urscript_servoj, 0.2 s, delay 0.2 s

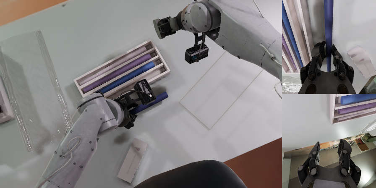R joints 6 -63 -30 -53 -143 -4 -39, 606 -173 124, 31 34 -89, -19 94 30, 61. L joints 49 -75 -36 -79 57 -33 -63, 399 0 29, 8 -38 -92, -98 -21 0, 18. Camera 192 33 1288, 20 -6 -98, -29 -96 0
servoj([0.1046, -1.1079, -0.5245, -0.9274, -2.4913, -0.0649, -0.6819]) # right
rq_move(127) # right
servoj([0.8518, -1.3106, -0.6300, -1.3723, 1.0035, -0.5795, -1.1063]) # left
rq_move(217) # left

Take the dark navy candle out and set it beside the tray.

rq_move(128) # right
servoj([0.8548, -1.3208, -0.6221, -1.3397, 1.0303, -0.5834, -1.0626]) # left
rq_move(255) # left
